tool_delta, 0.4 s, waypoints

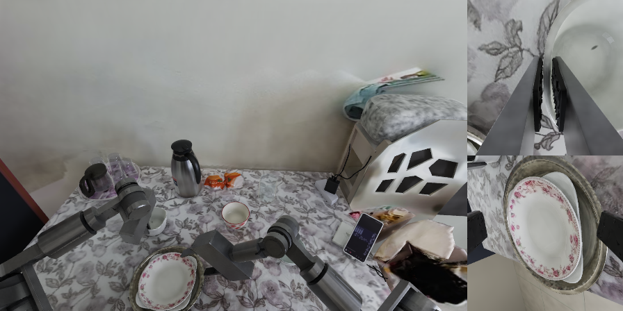R -116 698 354, -68 70 22, 67 71 -21, 94. L -330 742 501, -12 97 22, 14 -20 97, 7. Base. Camera 798, 0 61 80, 100 0 0

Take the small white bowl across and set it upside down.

R509494501504503503499 L494495496501495500493 B500500500
